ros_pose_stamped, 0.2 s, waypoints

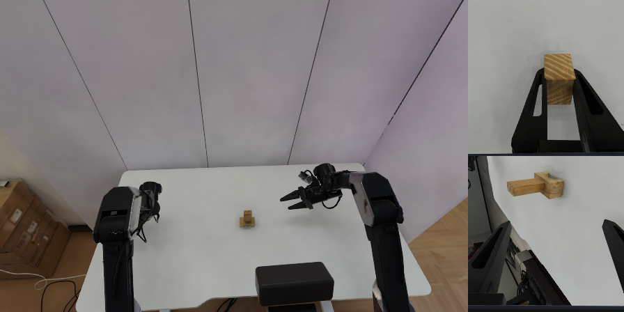R 434 -162 104, 6 85 -52, 8 -53 -85, 83. L 410 446 52, 12 63 -77, 98 -18 1, 24. Camera -57 80 892, 69 -5 -72, -6 -100 0
right_pose: {position: {x: 0.4344, y: -0.1621, z: 0.1039}, orientation: {x: -0.872, y: -0.020, z: -0.047, w: 0.487}}
right_gripper: {position: 0.0826}
left_pose: {position: {x: 0.4101, y: 0.4461, z: 0.0523}, orientation: {x: -0.719, y: -0.604, z: -0.265, w: 0.218}}
left_gripper: {position: 0.0239}

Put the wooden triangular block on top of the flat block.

right_gripper: {position: 0.0833}
left_pose: {position: {x: 0.4119, y: 0.4164, z: 0.0634}, orientation: {x: -0.739, y: -0.581, z: -0.271, w: 0.209}}
left_gripper: {position: 0.0000}
